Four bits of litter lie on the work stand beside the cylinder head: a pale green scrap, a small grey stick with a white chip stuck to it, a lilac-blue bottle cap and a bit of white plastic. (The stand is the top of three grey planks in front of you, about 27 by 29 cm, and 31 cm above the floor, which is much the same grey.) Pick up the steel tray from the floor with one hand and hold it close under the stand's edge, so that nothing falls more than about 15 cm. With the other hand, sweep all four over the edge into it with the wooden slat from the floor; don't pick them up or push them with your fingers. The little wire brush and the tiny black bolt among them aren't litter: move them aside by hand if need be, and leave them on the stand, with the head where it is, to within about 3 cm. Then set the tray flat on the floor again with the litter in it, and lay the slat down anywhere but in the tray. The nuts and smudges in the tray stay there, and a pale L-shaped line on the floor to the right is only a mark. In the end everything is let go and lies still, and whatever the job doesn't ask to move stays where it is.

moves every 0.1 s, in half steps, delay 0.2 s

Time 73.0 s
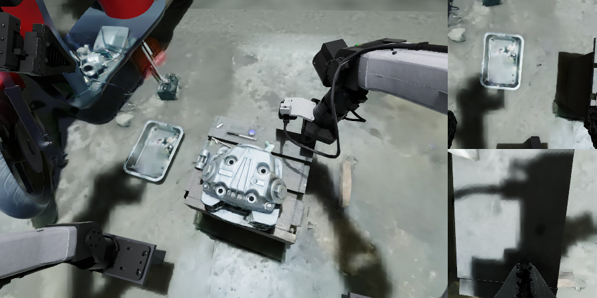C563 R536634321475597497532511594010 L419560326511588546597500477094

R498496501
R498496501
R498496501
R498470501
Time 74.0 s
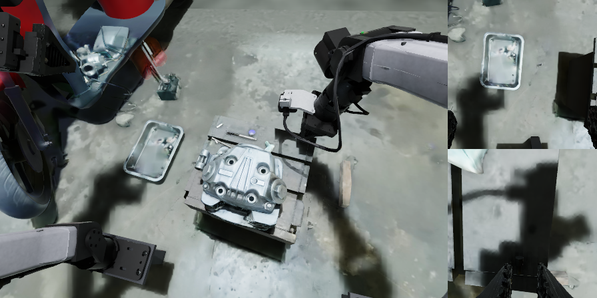C563 R534627323474597501532508595019 L419560326511588546597500477094

R420494502497510481500
R427506509496514479500
R434522509495516477500
R443532504493516478500
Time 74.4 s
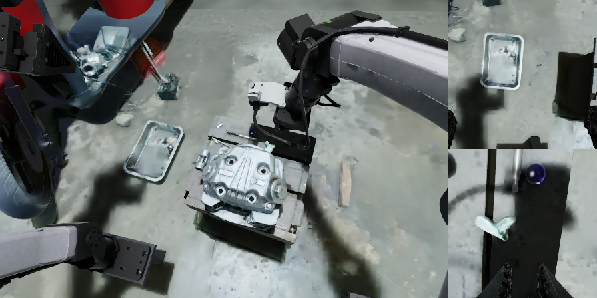C563 R516619325476597506530502595019 L419560326511588546597500477094

R453530502494514480500
R464526504495514482500
R479524504495512482500
R483526504495510484500
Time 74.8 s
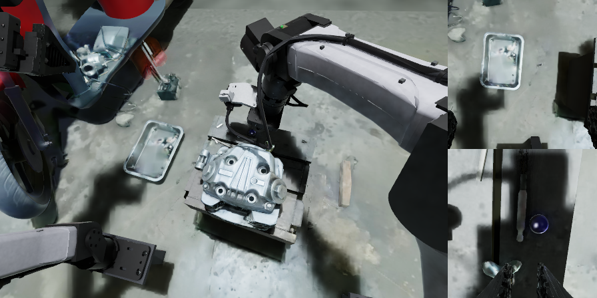C563 R505621326480598506533501594019 L419560326511588546597500477094

R488528500495508484500
R490528499494506487500
R490528499494506487500
R488528500497506488500
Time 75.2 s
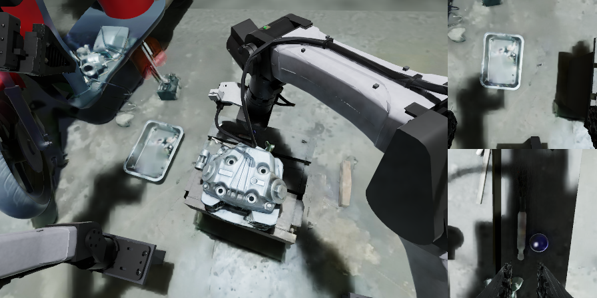C563 R501621327481598506535501594019 L419560326511588546597500477094

R488528500497504488500
R487528499497504488500
R493526500497504488500
R499526498497504488500
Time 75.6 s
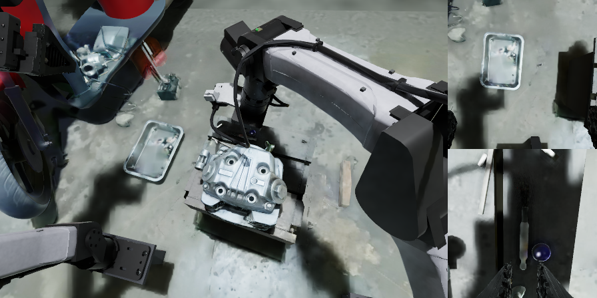C563 R498622328482598506535501594019 L419560326511588546597500477094

R505526497494504487500
R506524498497504488500
R506526498497504488500
R508526497497504488500
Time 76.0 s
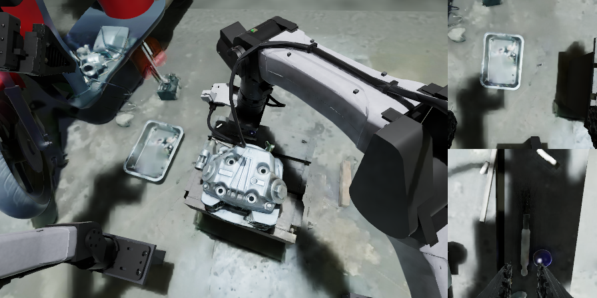C563 R497622328482598506535501594019 L419560326511588546597500477094

R506526498497504488500
R506526498497504488500
R506526498497504488500
R506526498495504489500
R506526498495504489500
R505522497496504491500
R504516495497504492500
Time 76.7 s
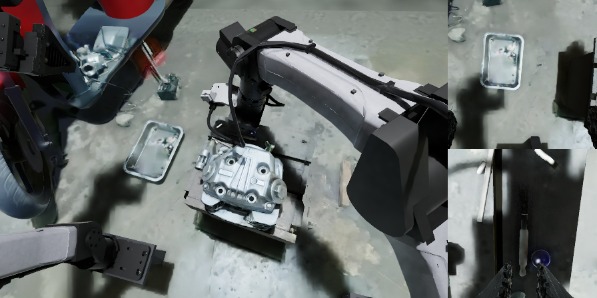C563 R498623328483598505535501594019 L419560326511588546597500477094

R502512496499502491500
R502512496499502491500
R502512496498502494500
R503512498498502494500
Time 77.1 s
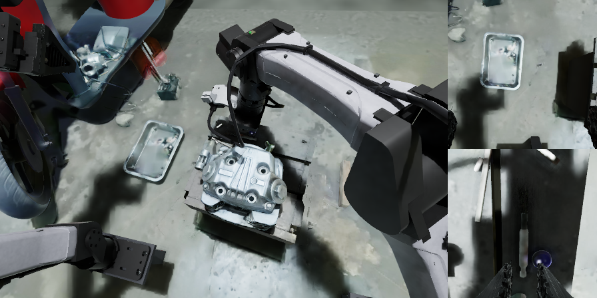C563 R498624328484599505536501593019 L419560326511588546597500477094

R503512498498502494500
R503512498498502494500
R503512498498502494500
R503512498498502494500
R503512498498502494500
R503512498498502494500
R503512498498502494500
R503510498
R502506499
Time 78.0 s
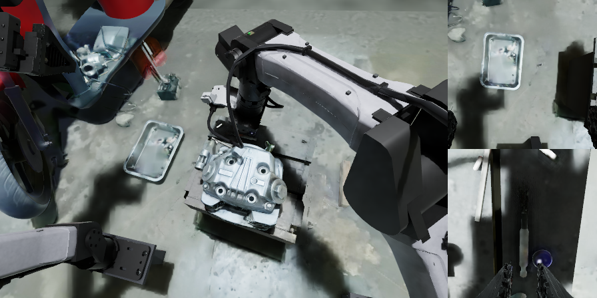C563 R498624328485599505536501593019 L419560326511588546597500477094

hold
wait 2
R497508499
R496514501
R496516501
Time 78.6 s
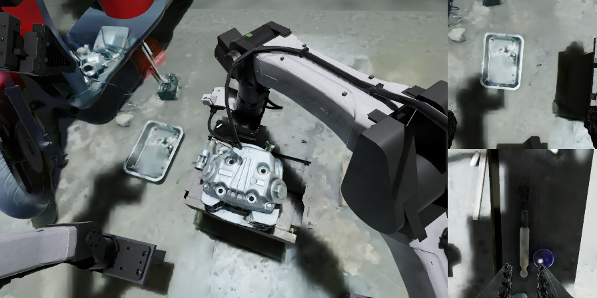C563 R498625328487599504537501593019 L419560326511588546597500477094

R494520502
R493522504
R493522504
R493524507
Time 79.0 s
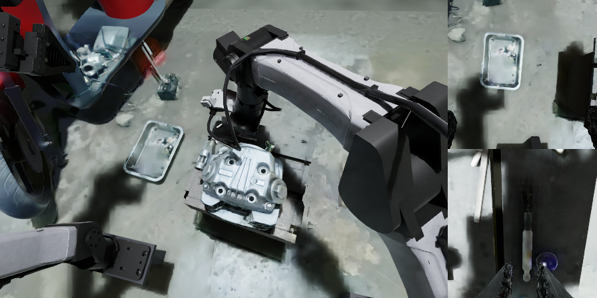C563 R498627327487599503537502593019 L419560326511588546597500477094

R493526507
R493528507
R494530506
R495534503
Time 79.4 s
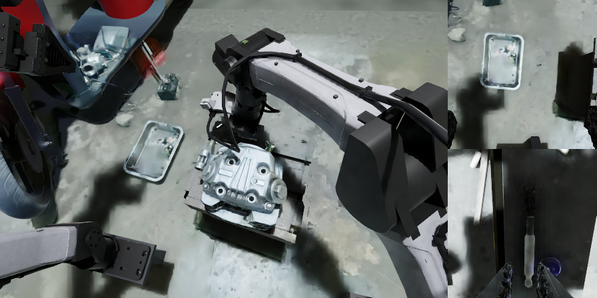C563 R497628327488599503537502593019 L419560326511588546597500477094

R497534502
R498534504
R498534504
R498532504
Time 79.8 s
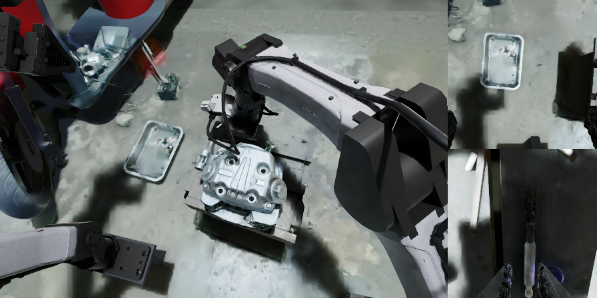C563 R497631327488599503537502593019 L419560326511588546597500477094

R498534504
R498534504
R498532504
R498534504
